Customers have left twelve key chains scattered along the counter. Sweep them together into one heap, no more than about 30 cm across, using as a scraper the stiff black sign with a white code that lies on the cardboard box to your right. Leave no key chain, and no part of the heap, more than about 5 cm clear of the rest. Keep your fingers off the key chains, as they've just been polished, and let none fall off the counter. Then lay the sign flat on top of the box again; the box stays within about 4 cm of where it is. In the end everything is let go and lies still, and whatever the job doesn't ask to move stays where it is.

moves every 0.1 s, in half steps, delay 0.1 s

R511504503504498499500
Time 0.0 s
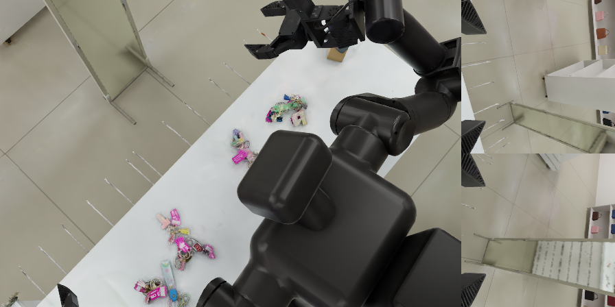C574 R510768409423557529538503593103e625761365 L394773253458561567584500554103e478782198

R524506504510496496500
R554510508521492490460e532504442
R575516512531488485460e562484399
R606530511539484480460
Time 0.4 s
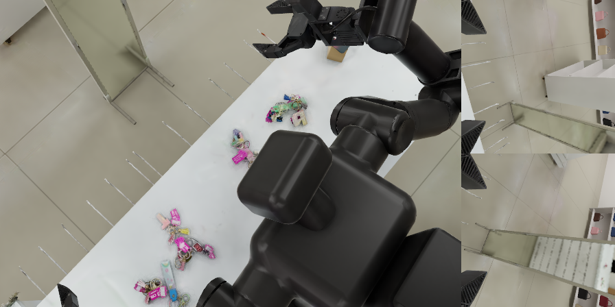C574 R519769413425557534532487594082e630760353 L394773253458561567584500554103e478782198

R626542508543482475460
R647558506548480468471e568390290
R658568503548478463482e537394316
R663568505548478463492e511416354
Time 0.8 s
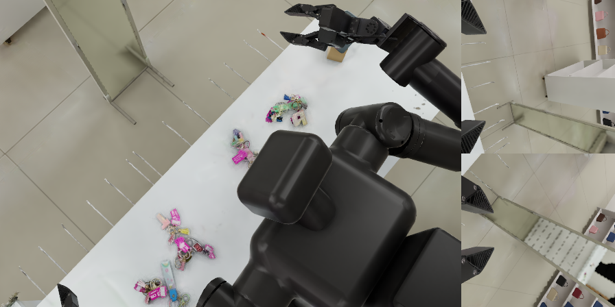C574 R540773417428554543516452586039e640749325 L394773253458561567584500554103e478782198

R664566509549480464500e496442393
R663562513548480468500e492464431
R656554518546482472500
R649548522548484474500
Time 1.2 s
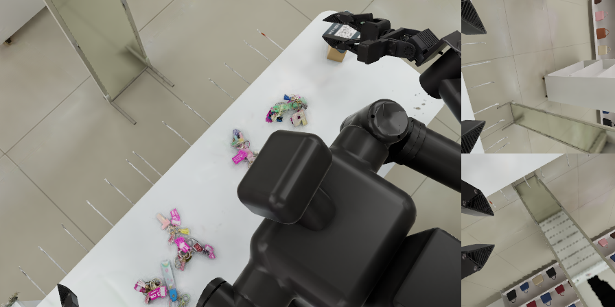C574 R569783419431552551489423563038e641741309 L394773253458561567584500554103e478782198

R638538525546484478500e500514514
R618528525539486482500e505512527
R604524523534488483500
R568512516524494490500
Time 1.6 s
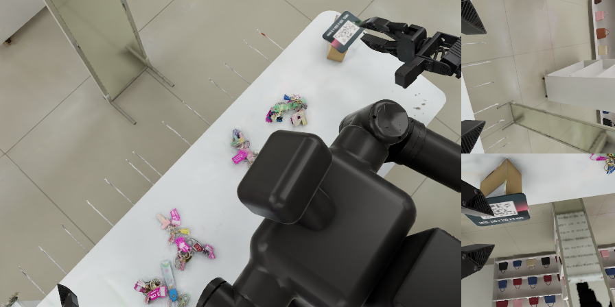C574 R593791422432546557470411535038e640743311 L394773253458561567584500554103e478782198

R543502514515498496500
R517498508507498498500e503498508
R507498507e504492507
hold
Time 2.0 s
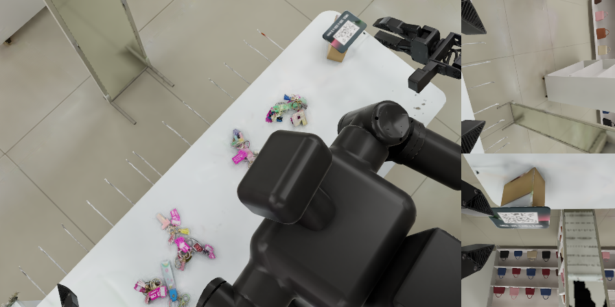C574 R598791424432543560468410528038e640746313 L394773253458561567584500554103e478782198

hold
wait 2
R499508501504500504490
R496514501510500510490
R490528502519500521492
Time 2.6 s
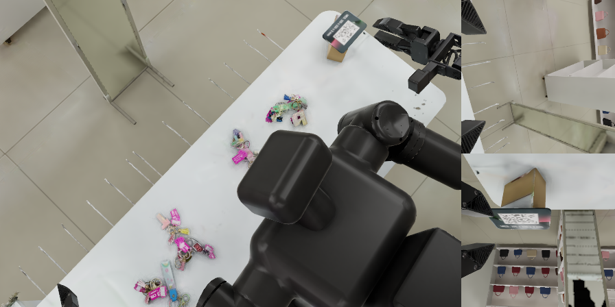C574 R598793424431540560470408525031e639750314 L394773253458561567584500554103e478782198

R489538503524500529500
R485542507526502536500e459584522
R482542510527502535500e461570529
R479538510520500525500
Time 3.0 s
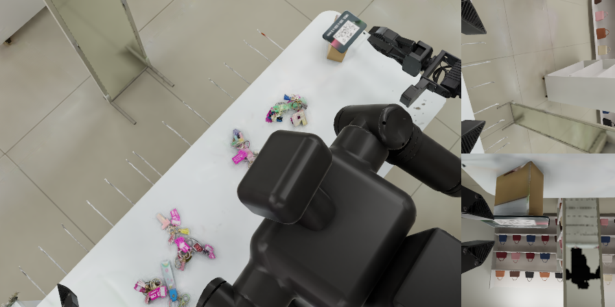C574 R596801425425512565490401507028e632763317 L394773253458561567584500554103e478782198

R475524517513500521500
R472510523509500511500
R469504526
R476498519501500501494e503498511
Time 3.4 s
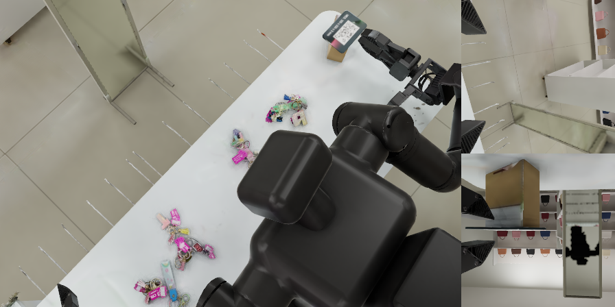C574 R592805428425502566498400501028e629770321 L394773253458561567584500554103e478782198

R482496513501498501494e509492508
R490502502499498499473
R496500501500500500476
R500500500500500500485
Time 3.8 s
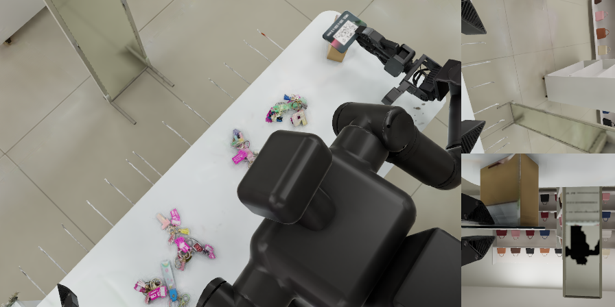C574 R589804430424501566499400500003e629770322 L394773253458561567584500554103e478782198

hold
hold
hold
R500490500
R501480499
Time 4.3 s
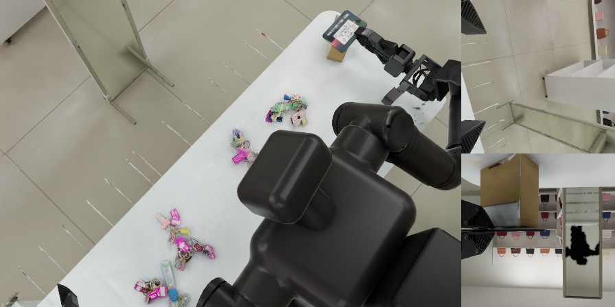C574 R589804430424501566499400500003e630769322 L394773253458561567584500554103e478782198

R496468490501492490497
R491462483503486480497
R478458473505470460497e550424506
R468464464505458443497e560400519
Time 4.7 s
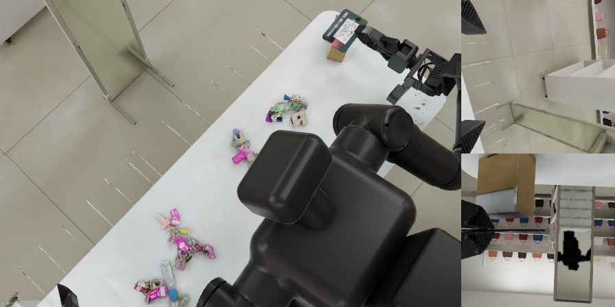C574 R587798427419511557485401498003e634761322 L394773253458561567584500554103e478782198

R463468458506454433497
R464470457508454435497
R461472457506452436497
R458478457506452436497
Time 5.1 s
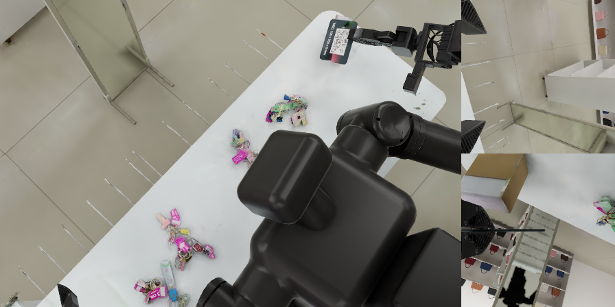C574 R579792418418549530445418483003e643742330 L394773253458561567584500554103e478782198

R451488458506452436497
R447500457506452436497e505390578
R443510456506450436497e490390593
R443520453505450435497
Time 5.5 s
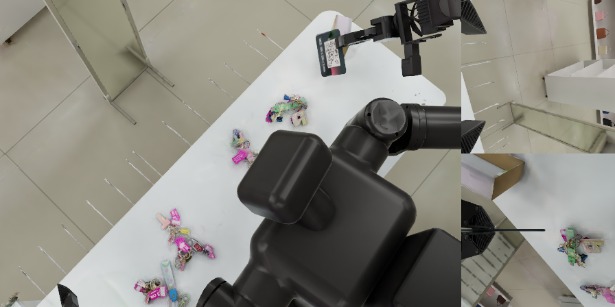C574 R569792410442581509424450458003e643723346 L394773253458561567584500554103e478782198

R441520454506452436497
R440520456506450436497
R446526458503454442497
R449532461502458449497
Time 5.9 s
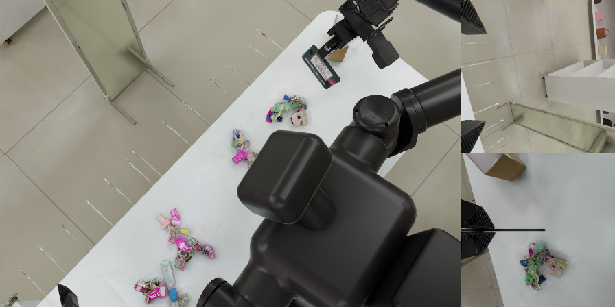C574 R558796402481598501428487432003e632710371 L394773253458561567584500554103e478782198

R464546471502470463497
R471556481501480476497
R489558489500492489497
R494560494
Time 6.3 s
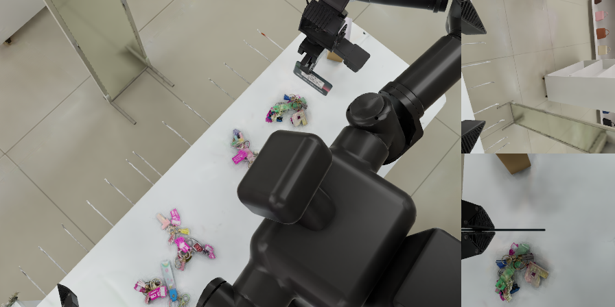C574 R552806398500600501438501422003e619713387 L394773253458561567584500554103e478782198

R503544497
R501528493
R500512497
R500504497
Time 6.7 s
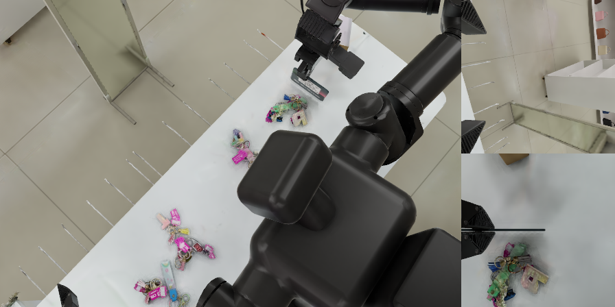C574 R553812398500600500438501422003e618715388 L394773253458561567584500554103e478782198

hold
hold
R499504499
R500508500
R500510500
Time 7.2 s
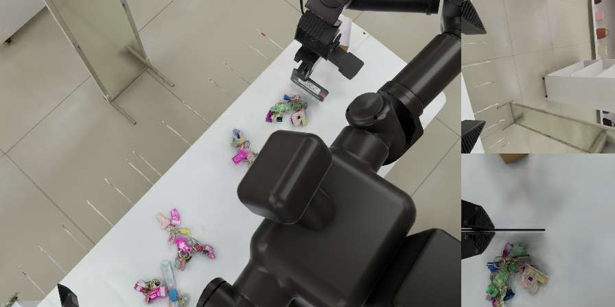C574 R553813398500600500438501422003e617715388 L394773253458561567584500554103e478782198

R500510500
R500512500
R500512500
R500500500
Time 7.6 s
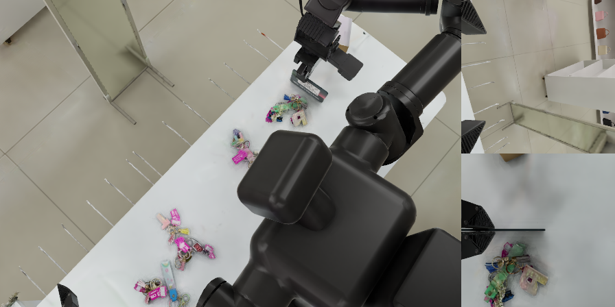C574 R552814398500600500438500422003e617716389 L394773253458561567584500554103e478782198

hold
hold
hold
R497500494
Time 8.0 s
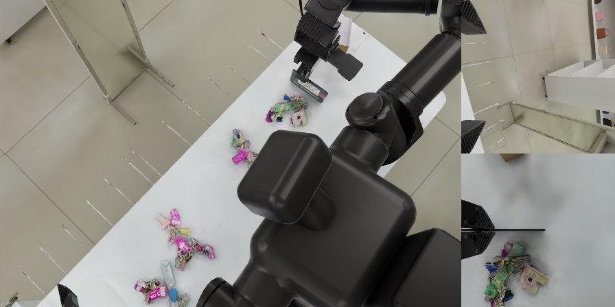C574 R552814398500600500438500422003e617716389 L394773253458561567584500554103e478782198

R491498489
R474498466500504500497
R458498451500508500497
R448500436500506500497
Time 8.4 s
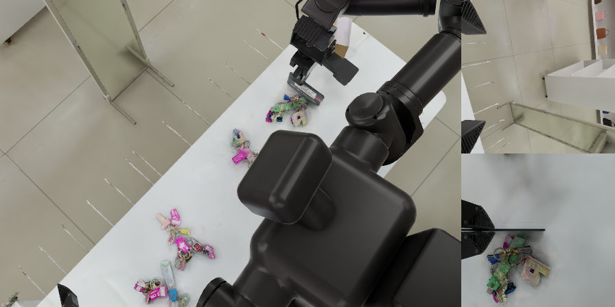C574 R547814392501600501435501424003e615718390 L394773253458561567584500554103e478782198

R441500432500504500497
R435500429
R435500432
R434500433
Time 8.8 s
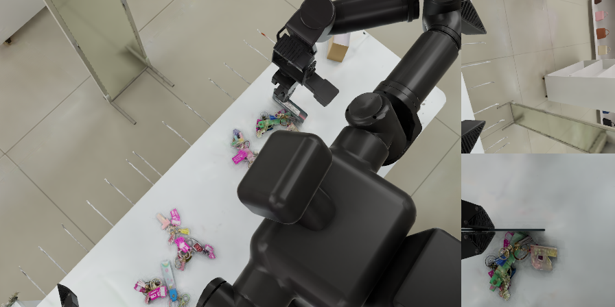C574 R535814380501600501433502426003e608724395 L394773253458561567584500554103e478782198

R434500433499496501497
R437500430499492501497
R438498429499490501497
R440498424499488501497
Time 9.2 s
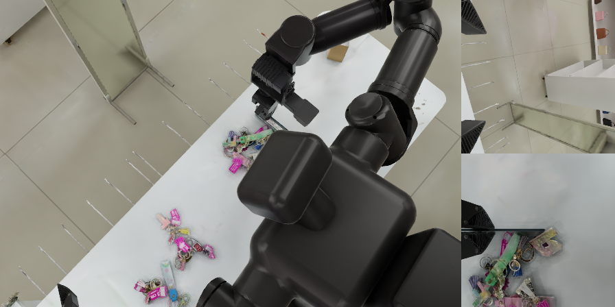C574 R523814366501600501435502424003e595734399 L394773253458561567584500554103e478782198

R442498424499488501497
R444498423499488501497
R442498424499486501497e404526507
R444494426499486501497e400514506
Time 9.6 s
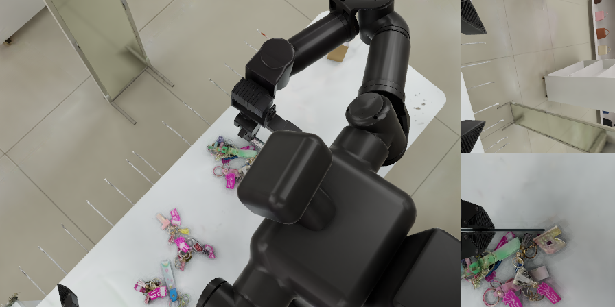C574 R512814351501600500441501419003e578744401 L394773253458561567584500554103e478782198

R447490434501488501497
R464462457501492501497
R478436476
R486434497e478442514
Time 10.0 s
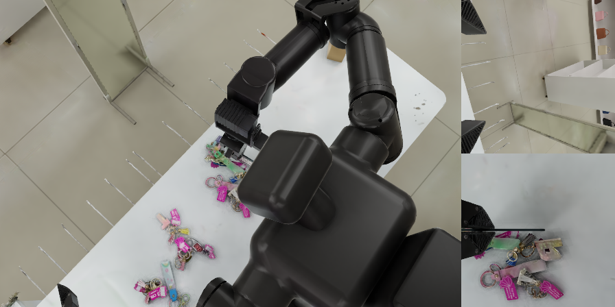C574 R505808341502600500446501416003e564744402 L394773253458561567584500554103e478782198

R492444503e487432516
R496468513
R493488507
hold
